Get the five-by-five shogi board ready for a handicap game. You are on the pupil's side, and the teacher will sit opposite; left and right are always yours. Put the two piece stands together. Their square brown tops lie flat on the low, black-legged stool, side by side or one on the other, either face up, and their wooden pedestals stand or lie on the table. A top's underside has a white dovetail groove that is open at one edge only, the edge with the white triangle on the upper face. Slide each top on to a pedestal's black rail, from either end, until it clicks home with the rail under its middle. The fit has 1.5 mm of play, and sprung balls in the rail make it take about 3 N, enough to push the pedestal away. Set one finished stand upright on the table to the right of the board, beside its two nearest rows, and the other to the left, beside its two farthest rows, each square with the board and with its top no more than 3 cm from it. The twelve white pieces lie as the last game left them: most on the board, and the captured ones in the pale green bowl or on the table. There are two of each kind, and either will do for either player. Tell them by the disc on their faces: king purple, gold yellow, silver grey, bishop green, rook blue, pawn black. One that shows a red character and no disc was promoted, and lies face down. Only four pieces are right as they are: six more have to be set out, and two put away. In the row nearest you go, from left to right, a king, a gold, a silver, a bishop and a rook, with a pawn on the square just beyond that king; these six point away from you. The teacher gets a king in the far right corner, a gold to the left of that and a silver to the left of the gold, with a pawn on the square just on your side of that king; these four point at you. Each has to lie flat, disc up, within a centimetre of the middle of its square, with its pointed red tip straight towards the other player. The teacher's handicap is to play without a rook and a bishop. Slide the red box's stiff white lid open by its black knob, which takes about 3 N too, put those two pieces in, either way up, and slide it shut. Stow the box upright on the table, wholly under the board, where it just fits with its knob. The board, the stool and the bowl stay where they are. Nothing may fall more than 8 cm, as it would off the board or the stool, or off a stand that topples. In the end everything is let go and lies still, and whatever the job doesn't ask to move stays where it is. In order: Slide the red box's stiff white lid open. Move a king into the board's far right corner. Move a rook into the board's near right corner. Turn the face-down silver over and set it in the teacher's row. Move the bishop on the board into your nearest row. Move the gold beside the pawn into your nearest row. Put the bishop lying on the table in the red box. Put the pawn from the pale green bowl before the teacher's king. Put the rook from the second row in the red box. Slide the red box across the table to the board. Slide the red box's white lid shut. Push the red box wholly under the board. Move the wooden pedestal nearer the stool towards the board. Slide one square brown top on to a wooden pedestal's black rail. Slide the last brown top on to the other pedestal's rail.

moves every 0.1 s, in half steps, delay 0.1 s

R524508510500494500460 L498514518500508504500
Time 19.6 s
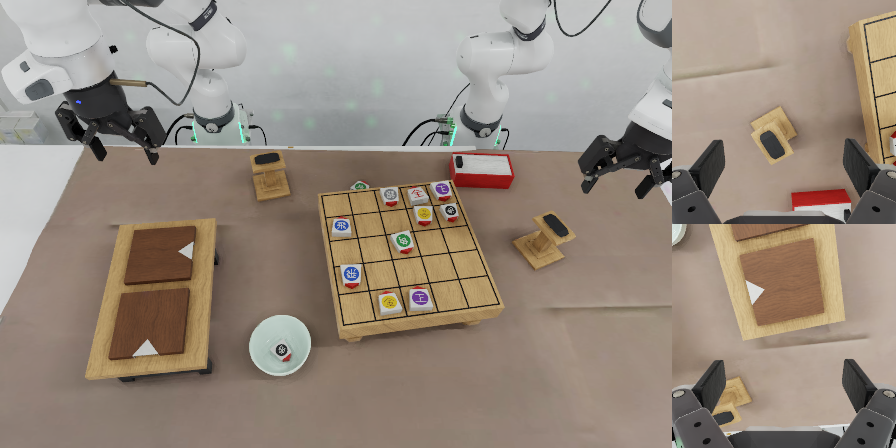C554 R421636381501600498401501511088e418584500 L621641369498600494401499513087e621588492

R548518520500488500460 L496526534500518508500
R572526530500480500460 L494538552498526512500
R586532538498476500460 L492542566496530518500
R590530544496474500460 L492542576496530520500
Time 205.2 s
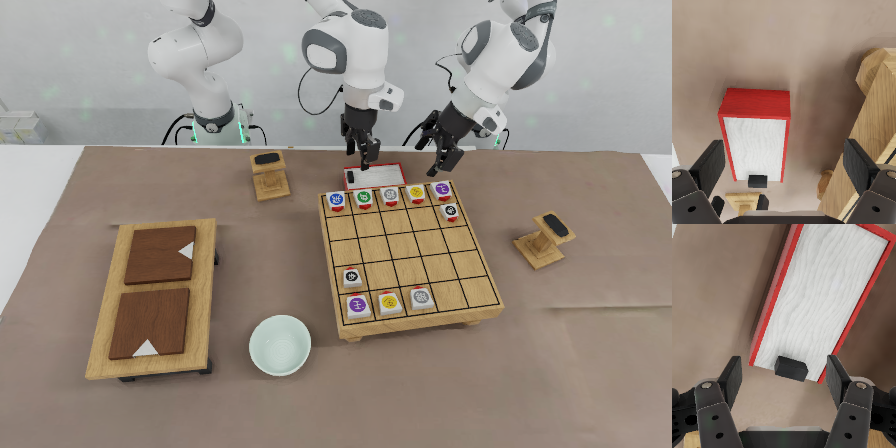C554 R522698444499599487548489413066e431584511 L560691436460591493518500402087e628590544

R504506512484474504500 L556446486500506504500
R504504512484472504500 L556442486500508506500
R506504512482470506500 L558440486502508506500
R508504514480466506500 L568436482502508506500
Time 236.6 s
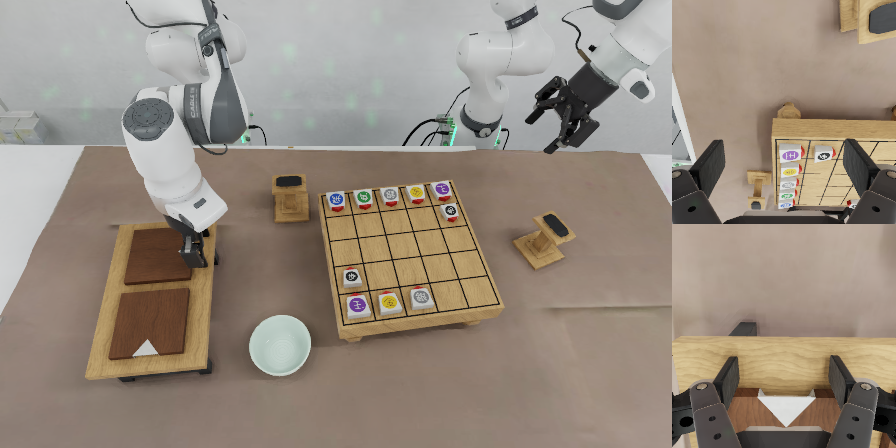C554 R440690372500600501510501401070e423589485 L610658421458591495515501401087e626590544

R502504498
R500504500
R500504500
R500504502
R500504502
R500504502
R500504502
R500504502
R500504502
R500504502
R500496502
R500486502
R500486502
R500486502
R500486502
R500486502
R484486500
R470486498
R456486496
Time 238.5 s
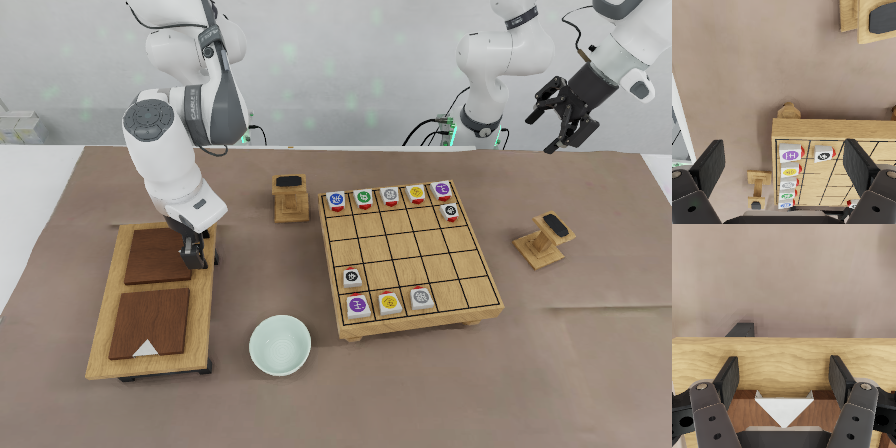C554 R440690372500600500510500401070e423589485 L610658421458591495515501401087e626590544

R446486496
R444488496
R442488498
R458488500
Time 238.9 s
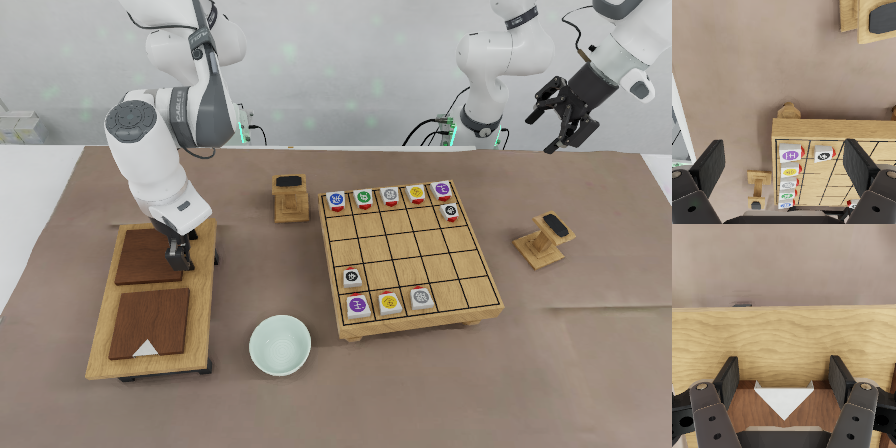C554 R433690371499600500508500400070e422589485 L610658421458591495515501401087e626590544

R464488500
R468488500
R468488500
R472488500
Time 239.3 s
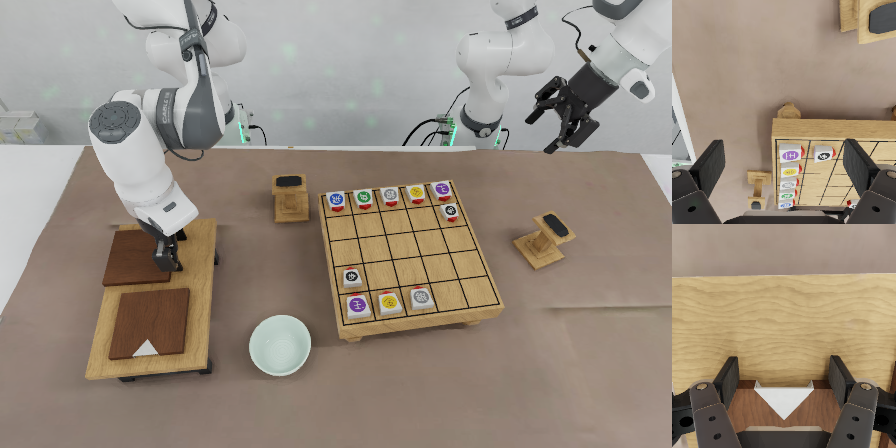C554 R428690370499600500508500400070e421589485 L610658421458591495515501401087e626590544

R474488500
R476488500
R476488500
R476488500
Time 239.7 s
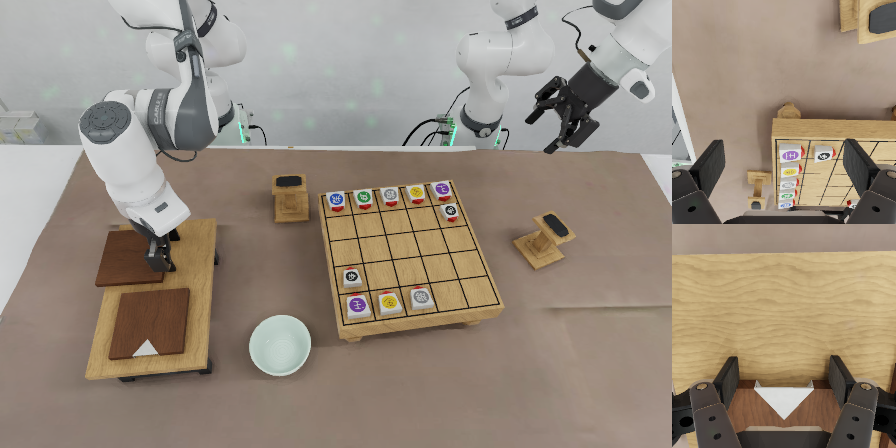C554 R425690370499600500508500400070e421589485 L610658421458591495515501401087e626590544

R476488500
R482488500
R488488500
R492488500
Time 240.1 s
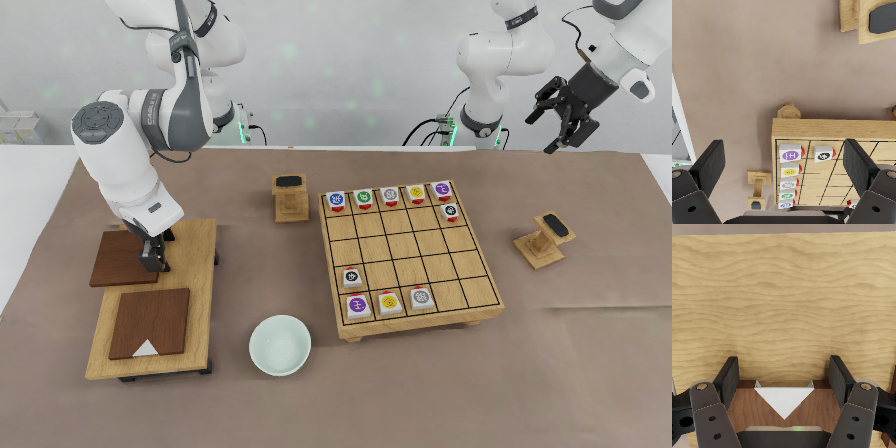C554 R422690370499600500508500400070e420589485 L610658421458591495515501401087e626590544

R494490502
R496490502
R498490500
R502490500
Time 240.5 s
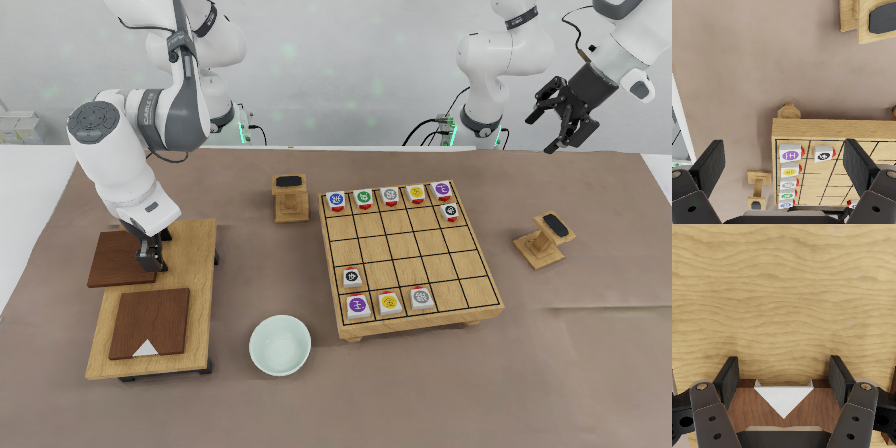C554 R421690370499600500510501400070e420589485 L610658421458591495515501401087e626590544

R506494500
R506496502
R506500502
R504502502
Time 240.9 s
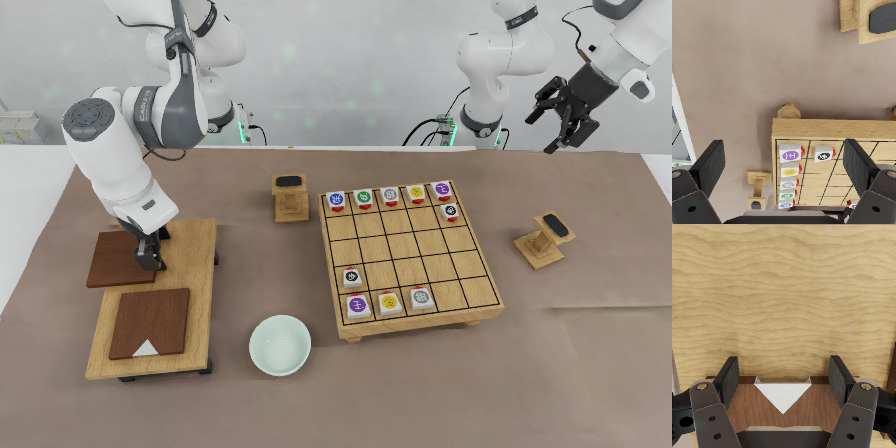C554 R421688370500600500510501401070e420589485 L610658421458591495515501401087e626590544

R504502502
hold
hold
hold
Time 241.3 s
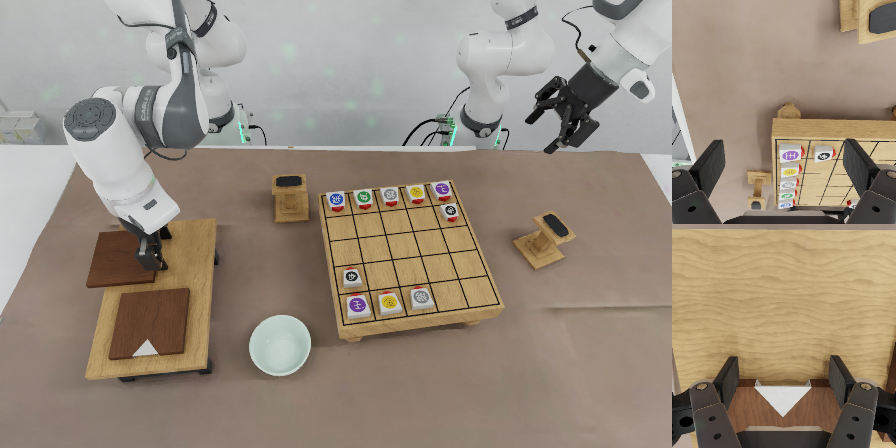C554 R422688370500600501510501401070e420589485 L610658421458591495515501401087e626590544

hold
R506486502 L508508494498498506471
R514472502 L518516488496496512471
R510442502502504498474 L528524480494494518471
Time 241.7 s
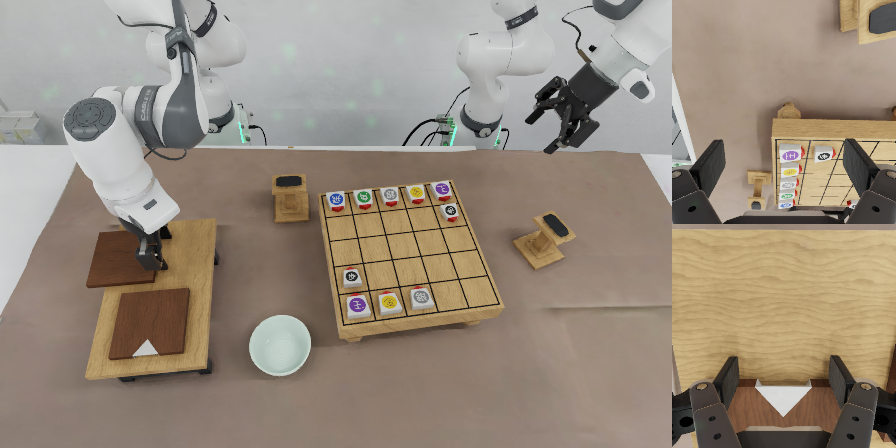C554 R422688370500600501510501401070e420589485 L610658421457590495515501401079e626590544

R502418500504508494474 L534532474492492524486
R496420496504508494475 L528532474492492520500
R478442492510518488490 L532540470490490524500
R466468490518526480500 L536544466488488528500
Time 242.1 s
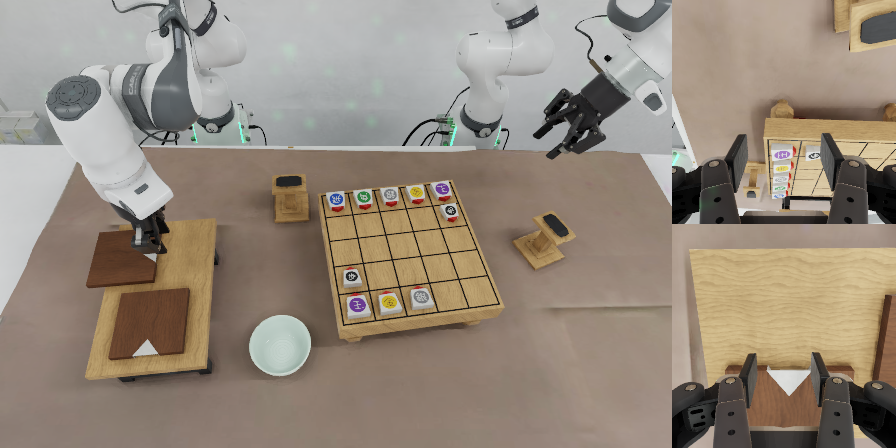C554 R423678372503600503509503400044e419588487 L615661418449586492516501401058e628589541

R454486488526534474500 L544550462488486532500
R446498480528536474500 L550554462488484534500
R444504470530538474500 L550556460488484534500
R448508466532538474500 L548556458488484534500
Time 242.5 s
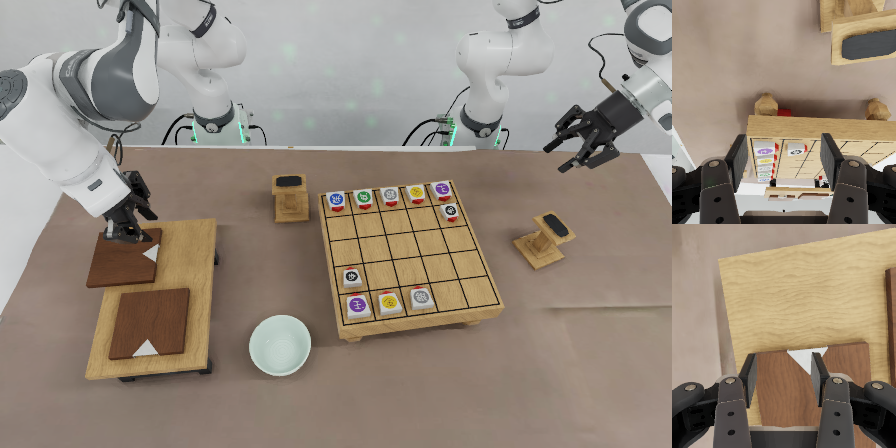C554 R417672374520597513495514401045e416590483 L622666413437576486522500402058e630588535

R450506466532538474500 L546556456488484534500
R450504466532538474500 L546556454488484532500
R450504468532538474500 L548556454488486532500
R448502470534538476500 L550554452490486532500
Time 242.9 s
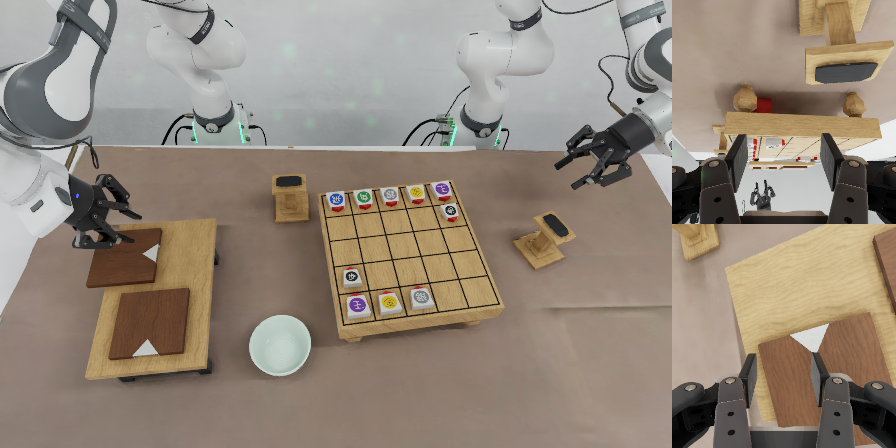C554 R411671373540589522482531407045e411596473 L629674408425562476529498404058e633586524

R448504472534538476500 L548554454492488532500
R446504472534538476500 L548556454492490530500
R446506472536538476500 L544562456494490526500
R446508474536536476500 L542568458494492524500
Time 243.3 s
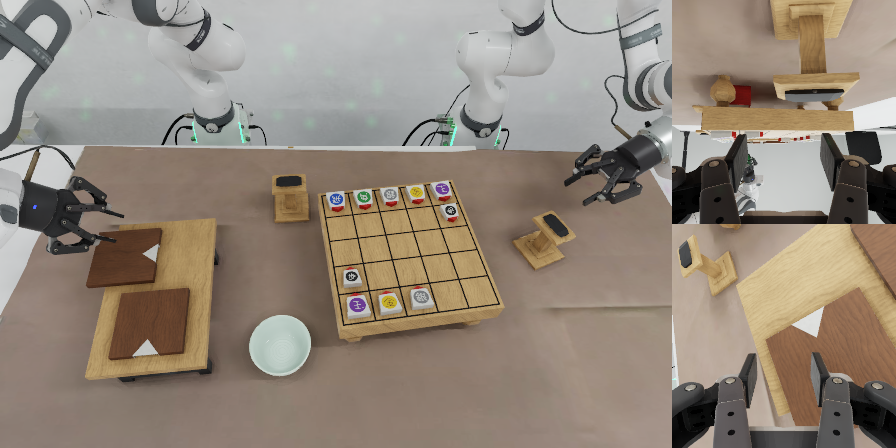C554 R404668373559577526473549417045e403603465 L636680403418546468535498407058e634586508

R446508476536536476500 L528574468498494516500
R448510476536536476500 L518578476500496510500
R450516478538536476500 L508576484500496506500
R452520480538534476500 L504570488500496504500
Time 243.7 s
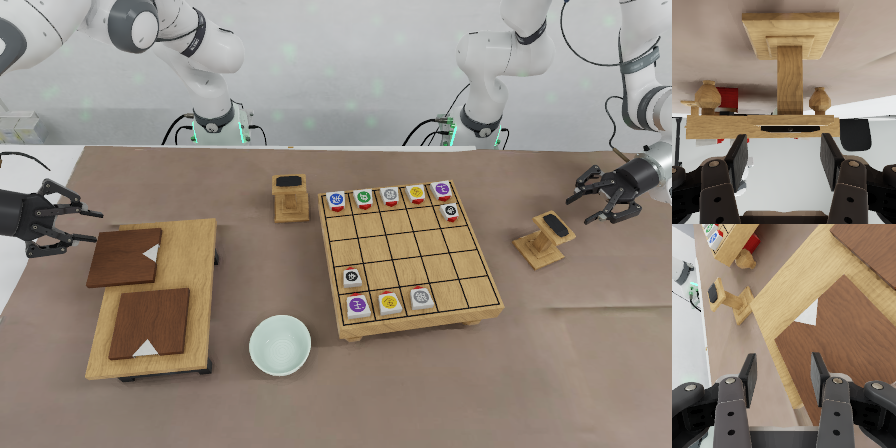C554 R396666371576561524469565431045e394612459 L639691398415539465538499407058e633589490

R456528480538534476500 L498568492
R458536480538534476500 L496566492
R462544482538534474500 L488552490
R466548484540532474500 L484538490
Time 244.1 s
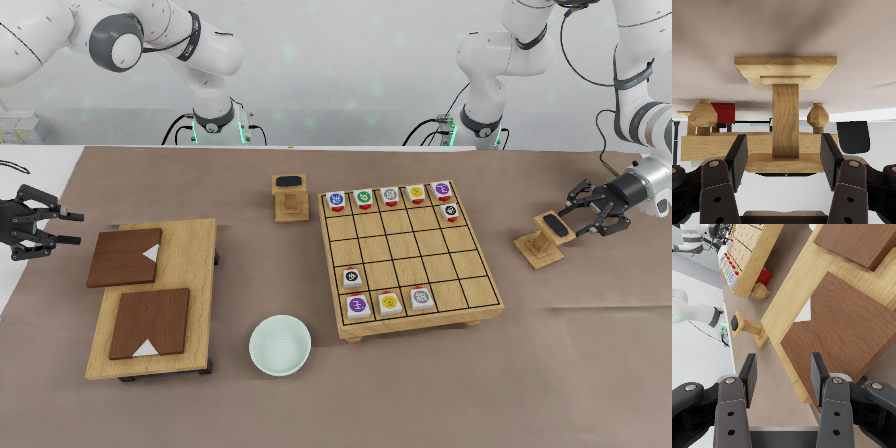C554 R389667370588544517470580448045e385619457 L639701397415538465538499407058e632593480

R468550486540532472500 L482524488
R470552488540532470500 L480518488
R472554490540534470500 L488512490
R474554492540534468500 L494510494
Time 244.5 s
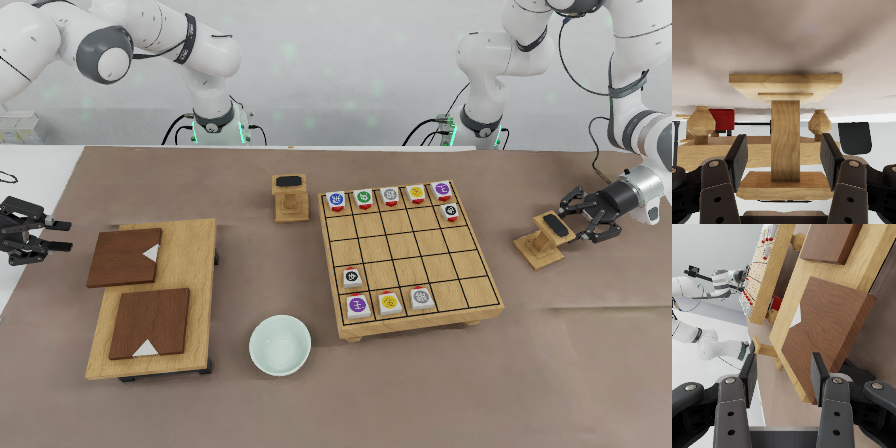C554 R382671368596528507476591465045e378625457 L636705396414538465537500407058e632595476

R474552492542534468500 L498508496
R476552492542536468500 L500508498
R478554490540534470500 L500508498
R482554488540534472500 L500508498
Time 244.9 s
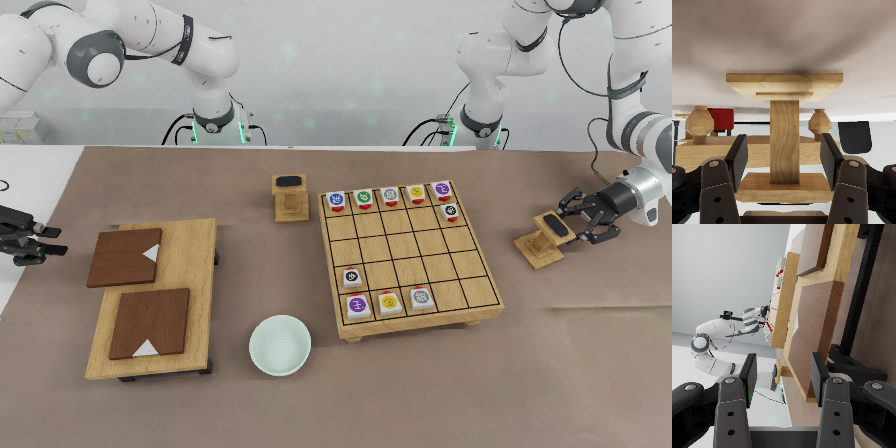C554 R376675368599510494489598482045e373627458 L635705395414537465538500407058e631595476

R506554490532524478500 L500508500
R528552492526518486500 L500506502
R542548492522512492500 L498504504
R540538492518508496500
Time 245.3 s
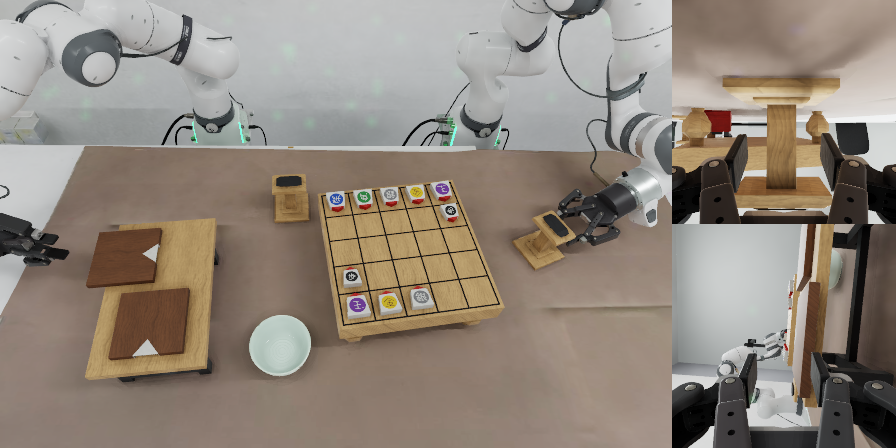C554 R374680368599499483500600493045e372627459 L635706395415538464539500408058e631595476

R540530494516506500500
R536526496514504504500
R536526496514504504500 L500494500
R536528496512504506500 L500494500
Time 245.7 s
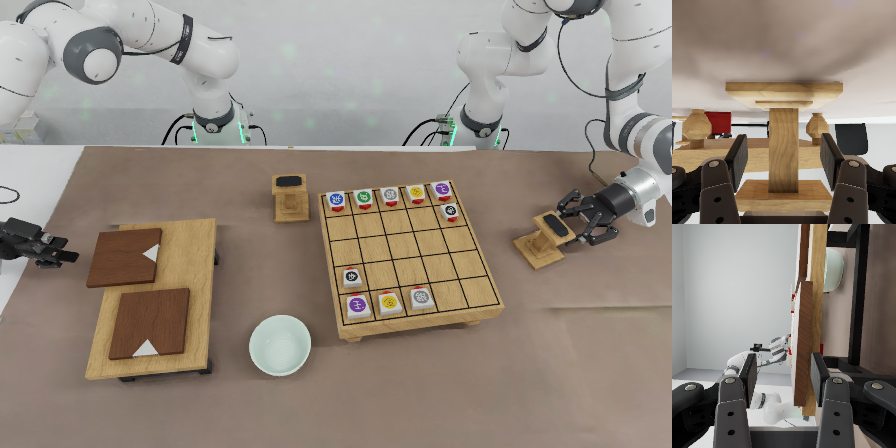C554 R378682368598497482502600495045e373626459 L635706395415538464539500408058e631595476

R536530498512504506500 L500494500
R536532498510502504500 L500494500
R530532498510502504500 L500494500
R524530498508502506500 L500494500
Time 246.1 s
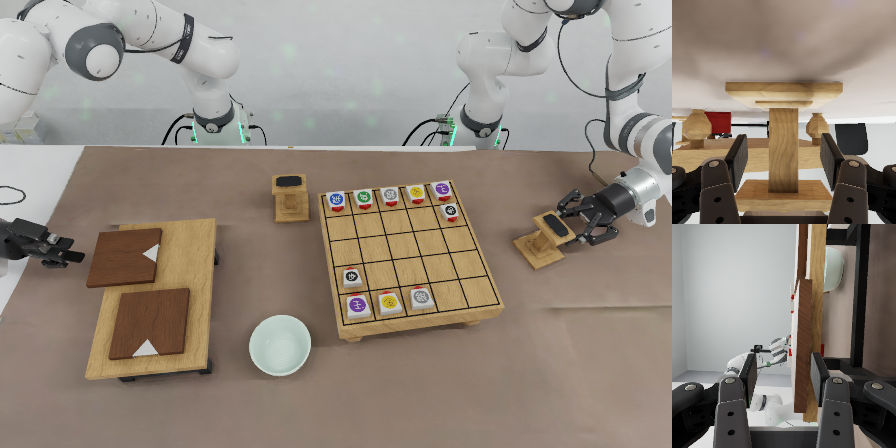C554 R381682368598497482503600496045e374625459 L635706395415538464539500408058e631595476

R518530498508504506500 L500494500
R516528498508504506500
R516528498508502506500
R516526498508502506500
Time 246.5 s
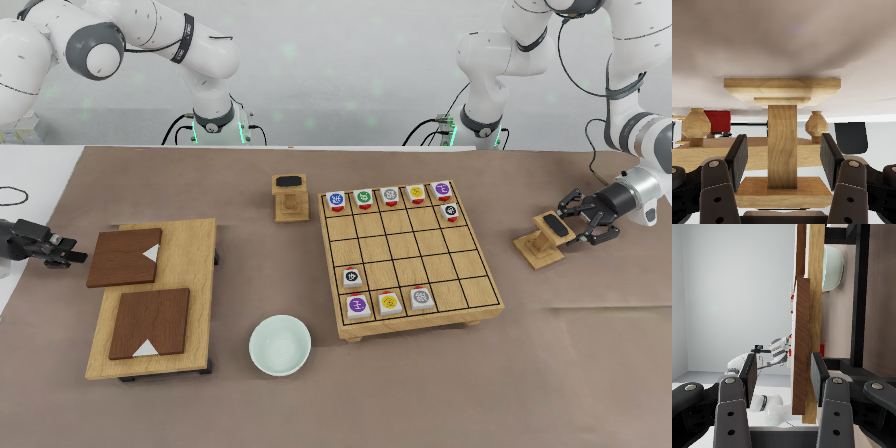C554 R381683368598497481503600497045e374624459 L635706395415538463539499408058e631595476

R516522498506502506500
R510516502506500504500
R504510504
R498504506
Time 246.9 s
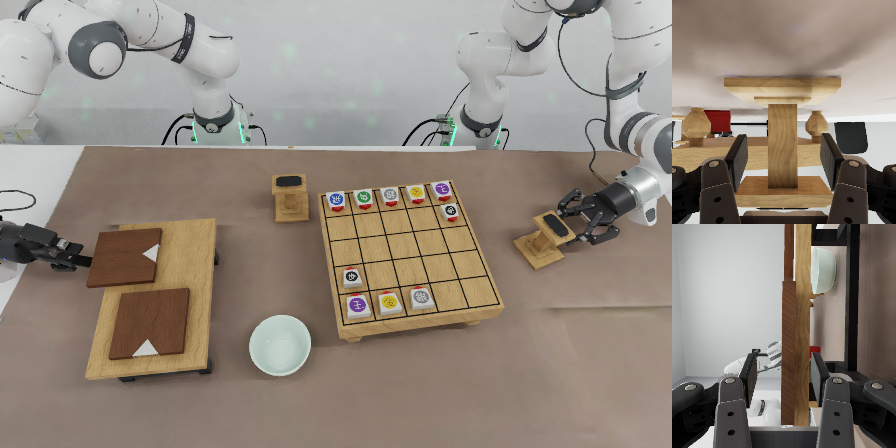C554 R384685367598498480501600499045e376623459 L635706395415537463539499408058e632595476

R496504504
R496502504
hold
hold
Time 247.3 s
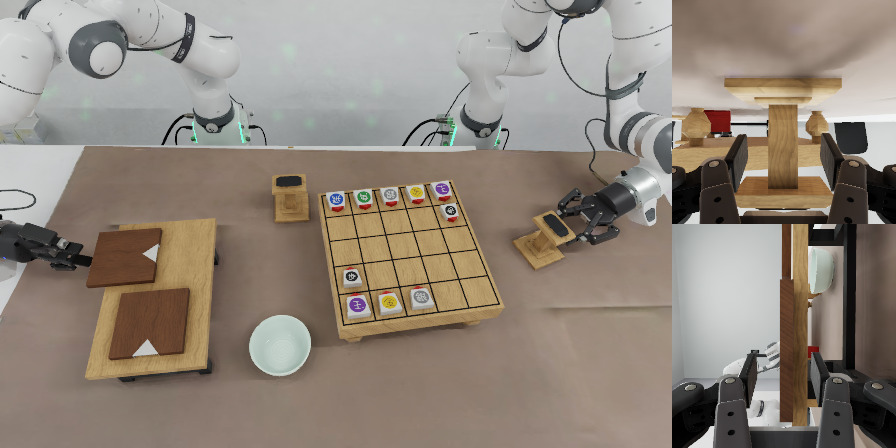C554 R383686367598499480501600500045e376623459 L635706395415537463539499408058e632595476

hold
hold
hold
hold
hold
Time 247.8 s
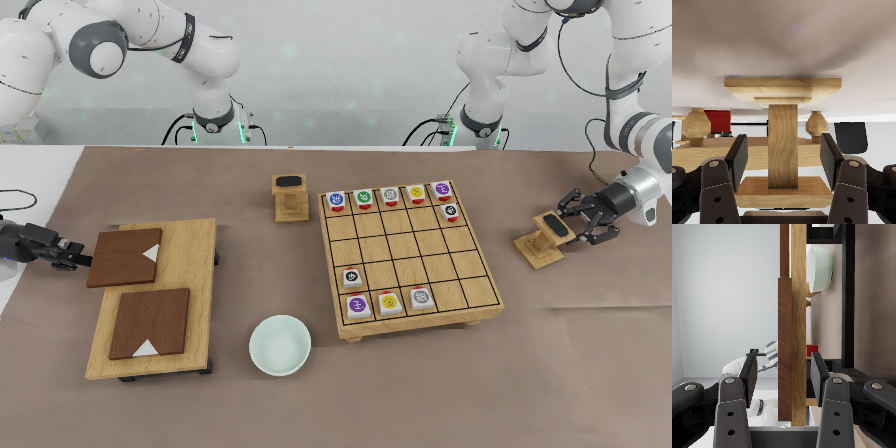C554 R384686368598500480500600500045e376623459 L635706395415538463539499408058e631595476

hold
R518498494 L486508494
R538498490 L472514490
R552498486 L458520482
R560498484 L450522476
R544498488 L452522474
R526496492 L456522476
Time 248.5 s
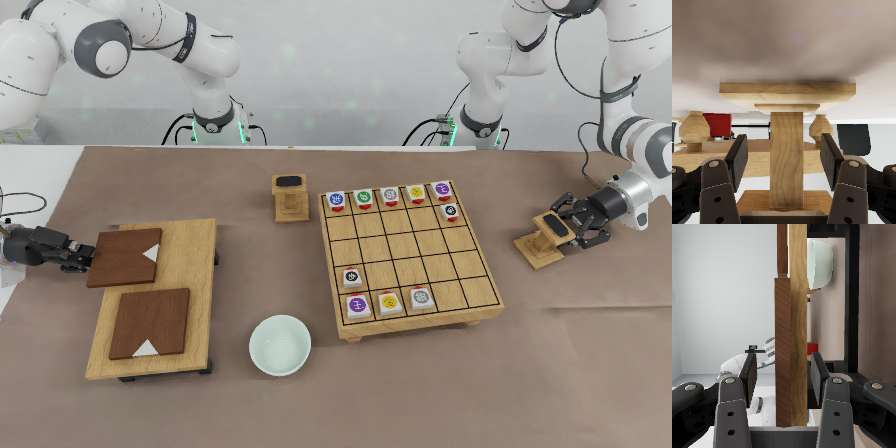C554 R390686366599501483499600501045e379622458 L630708393414538465538500408058e630595476

R508494494498506498500 L472518482
R500496496496506498500 L486512488
R500496496496506498500 L496510490
R500496496496506498500 L500508492
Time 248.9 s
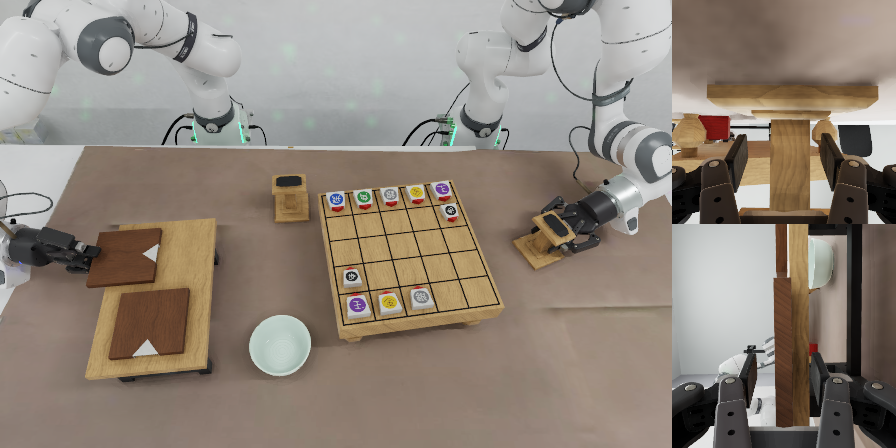C554 R392686366599501483499600502045e380621458 L625709392414538465538500408058e629595475

R500494496496504496500 L500508490
R500494496496504496500 L498508490
R498494494498504496460 L498508492
R498498496498502498460 L498510496
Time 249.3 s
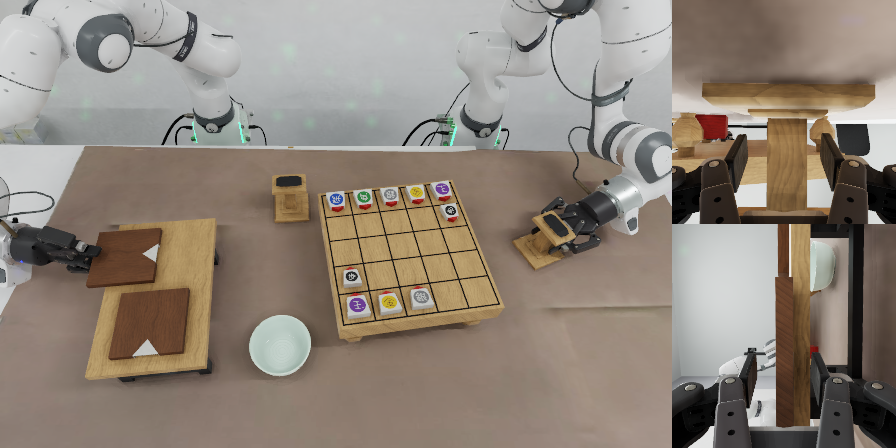C554 R392686366598500481500600500044e380620459 L625709391415537464539500408058e629595475

R498498496500500500460 L500510498
R500500498500500500471 L504508500
R500500498500500500486 L506506500
R500500498500500500488 L504502500
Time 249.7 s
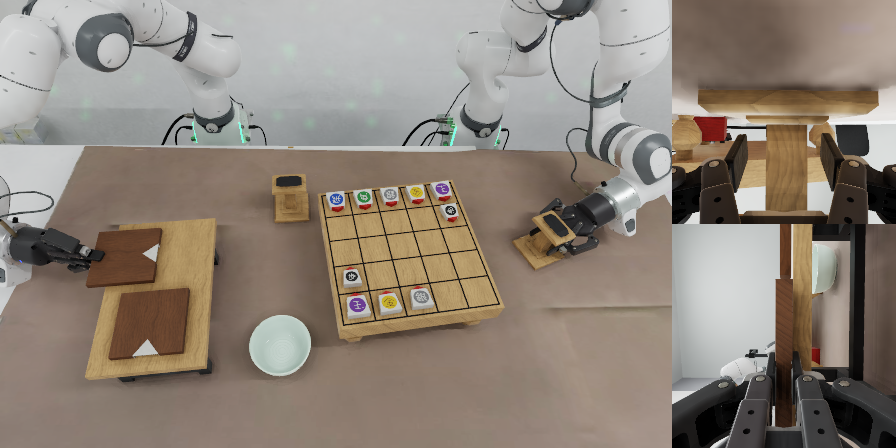C554 R392686366598500480500600500013e380620459 L625710391415538464539500408058e629595474

R500500498500500500488
R500500498500500500488 L500496498
L500496498
L500496498
L500496498
L500496498
L500496498500500502460
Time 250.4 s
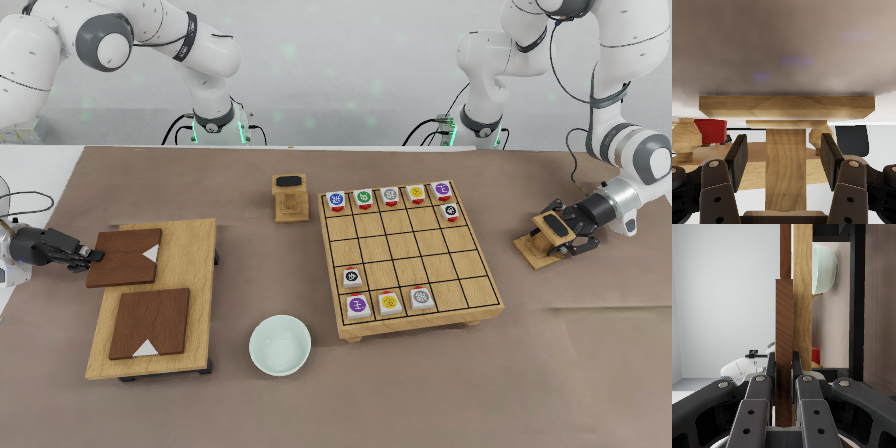C554 R392686366598500480500600500013e380620459 L625711391415538463539500408058e628596474

L500498500500500502460
L500498500500500502460
L500498500500500500460
L500500500500500500473
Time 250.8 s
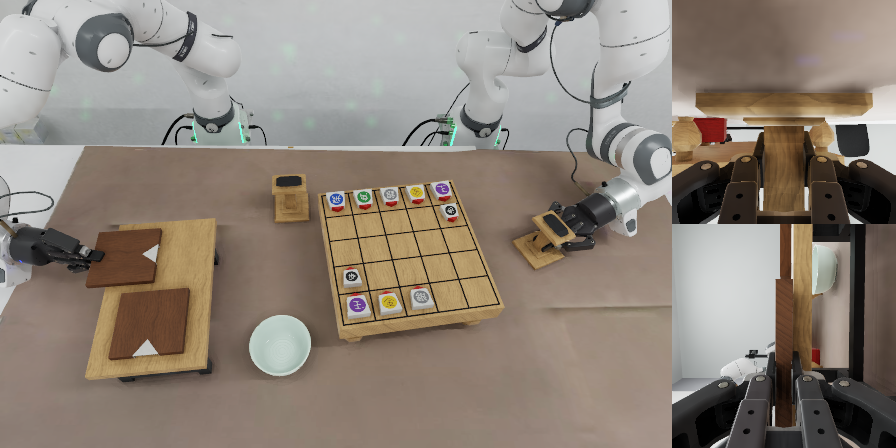C554 R392686366598500480500600500013e380620459 L625710391415538463539499408027e628596474

L500500500500500500473
L500500500500500500473
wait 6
R500484500
R500466500
R500454500
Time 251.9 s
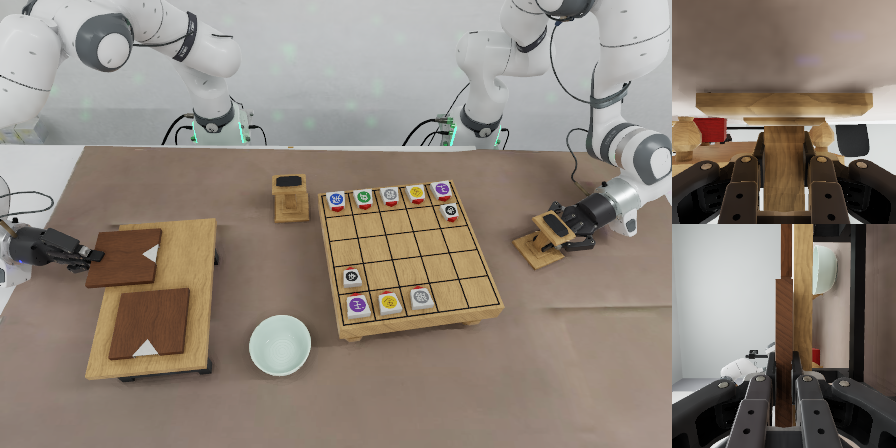C554 R392685366598500480500600500013e380620459 L625710391415538463539499408027e628596474

R500448502
R508430504504494500490 L500482500
R518416508504492498490 L500466500
R524404508504488498490 L500458500
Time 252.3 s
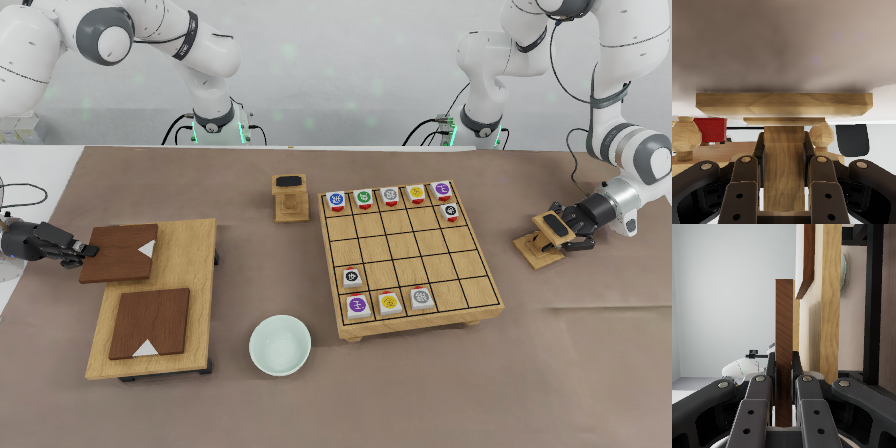C554 R392679365598500481500600498013e381617461 L625710391415538463539499408027e629596474

R528400508504486500490 L500452502
R528398508504486500490 L498450506
R522424508506488500490 L496458510
R526428510506488500490 L488454514504506498490
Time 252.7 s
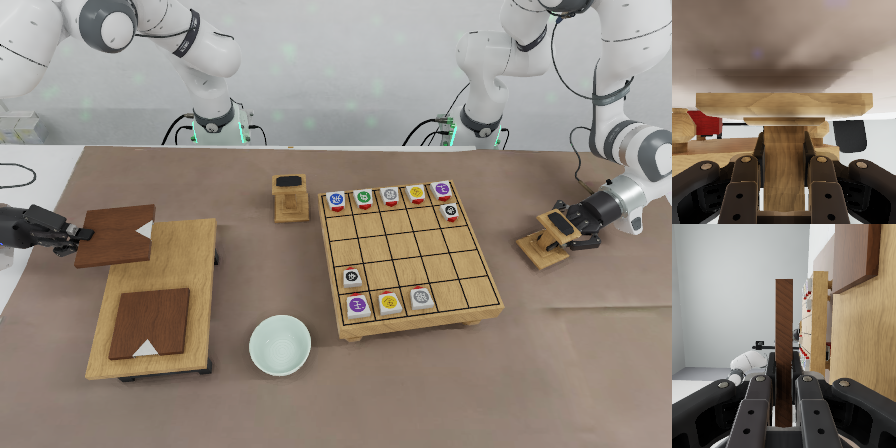C554 R396664365599500486500600498013e383612463 L626706389415536462540498409027e629594476

R530426512506488500490 L482450518506512496490
R536418512506486500490 L478442520506516496490
R530432510504488500490 L482448518504514496490
R558428512504484500490 L472420518504522494490
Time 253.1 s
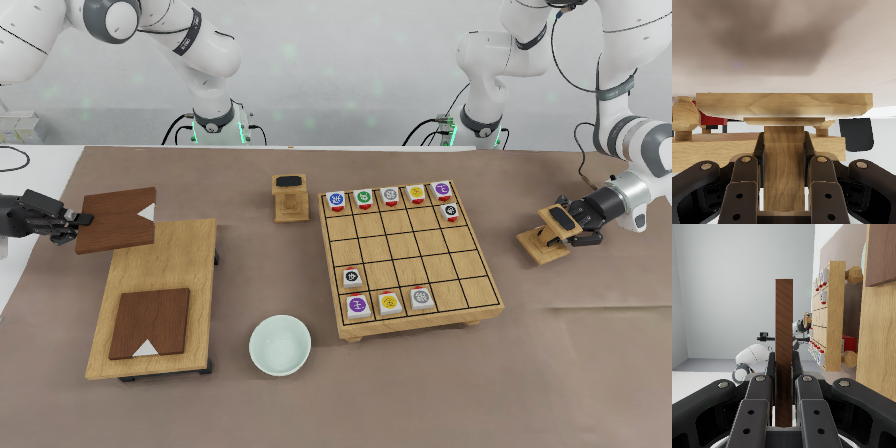C554 R401654366600500491500600498013e386609465 L624701389414537465537498407027e629593480

R586424514504480500490 L460394522504532490490
R602440516506480500490 L452382520504536490490
R608458514506482500490 L452382518504534490490
R602476516506484500490 L452394518504532490490
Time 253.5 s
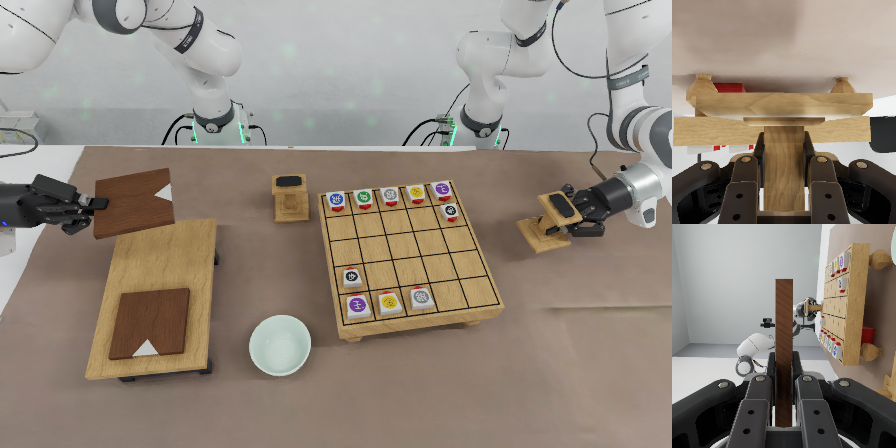C554 R413644366600500500500600497013e390606466 L619689390411539478523498403027e629590485

R572492516506490500490 L464424520504524492490
R570500516506494500490 L456440520504526492490
R572504516506494502490 L448448522504528490490
R584502516506492502490 L436448522504532490490
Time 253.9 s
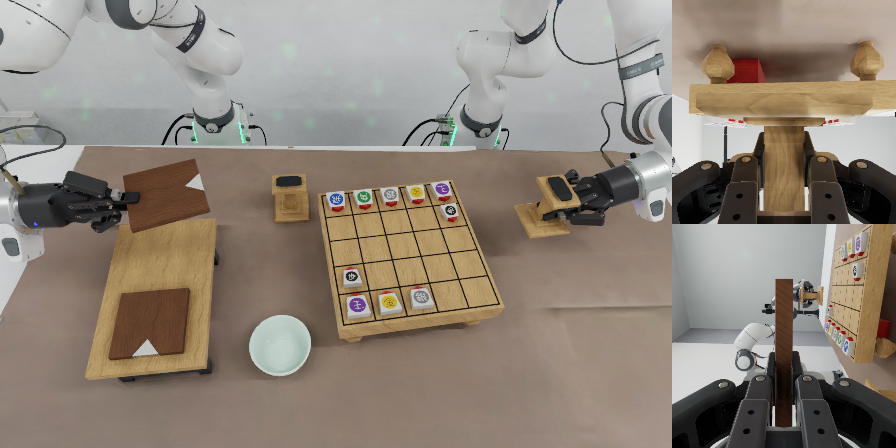C554 R426642367600499508501600498013e395604466 L612677390409541489510497401027e628589490

R572500516506494502490 L446454520504526490490
R576500516504494502490 L440464520504526490490
R580502516504494502490 L436474522504526490490
R586502518504494502490 L426478524504530490490
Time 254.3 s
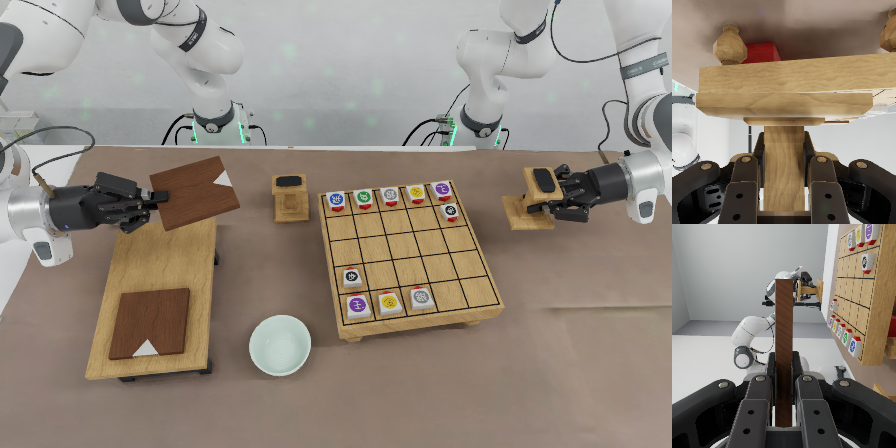C554 R438642368599499513501600498013e398603466 L602672391409542502497497400027e626589489

R572500516504494502490 L440484520504524490490
R574500516504494502490 L438490518504524490490
R576498514504494502490 L436496516504526490490
R584500514504494502490 L428500516504528490490
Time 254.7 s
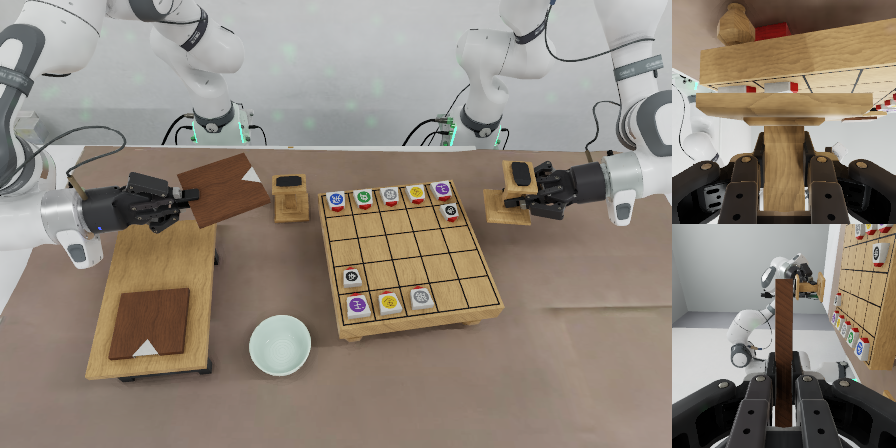C554 R451642370598499518501600498013e402602465 L590669393410543512485497401027e624589488

R570500512504496502490 L444502512504524490490
R574498512504494502490 L442504510504524490490
R576498512504494502490 L440504510504526492490
R584496512504494502490 L430502512504528492490
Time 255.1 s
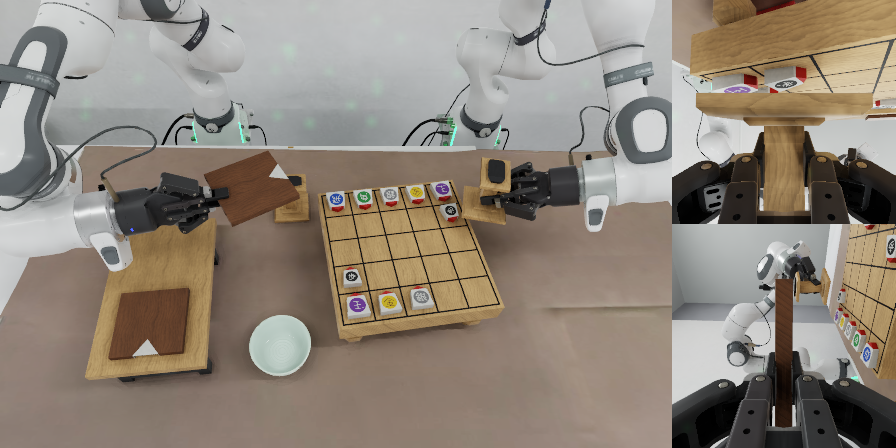C554 R463642371597500523501600498013e406602465 L579669395413543523474498404027e621590485

R570498510506496502490 L444502508504524492490
R566502512506496502490 L438502508502524492490
R560506514506496502490 L434500506504526494490
R562510514506496502490 L424498508504530494490
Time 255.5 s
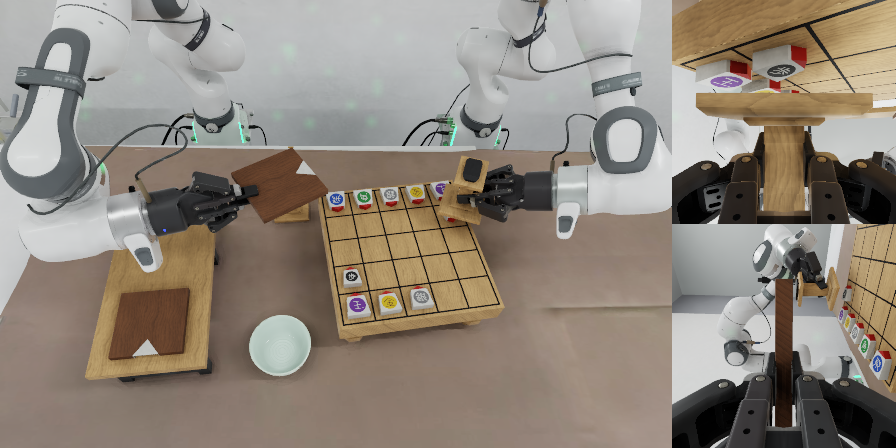C554 R475642372596500528501600498013e409602464 L568669396416543534462498407027e617592481

R546508512 L444498504502522494490
R536514512 L440500502502522494490
R526518514 L436500502504524496490
R522522516 L424496504504528498490
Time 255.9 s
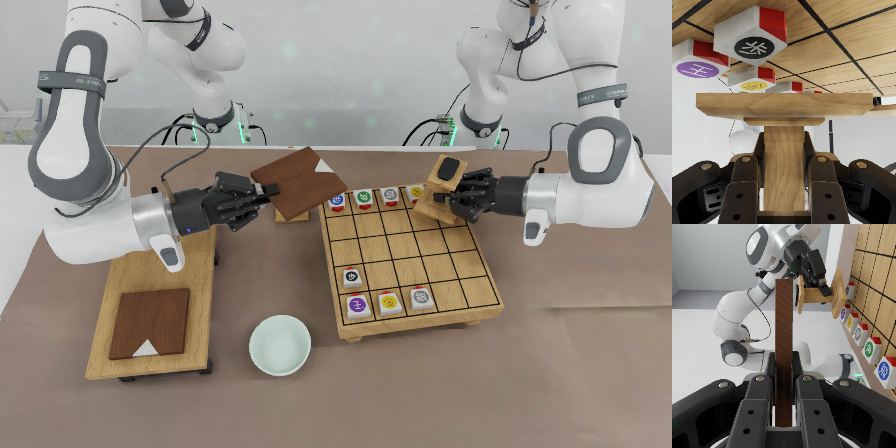C554 R483644374595500530500600498013e412602464 L557670398421542544451499413027e613594476

R516518514 L442496500504520496490
R510510512 L436498496502520496490
R504504508 L430494496502522498490
R500500506 L420490498504526500490
